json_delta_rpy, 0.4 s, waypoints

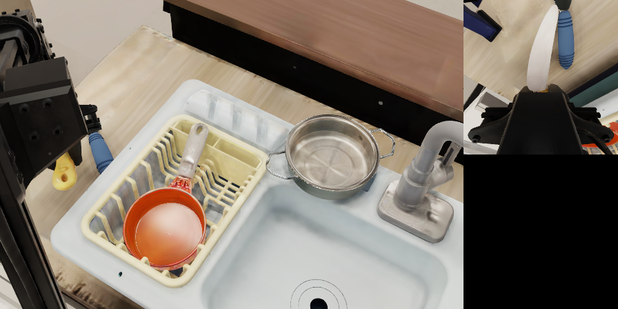R 216 229 78, -14 -17 -97, 70 -71 2, 19. Camera -21 -126 614, 50 29 -82, 49 -87 0

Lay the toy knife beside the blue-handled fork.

{"arm": {"position": {"x": -5.8, "y": 7.4, "z": -53.8}, "rotation": {"roll": -2.0, "pitch": 4.2, "yaw": 10.8}, "grip": 0.00}}
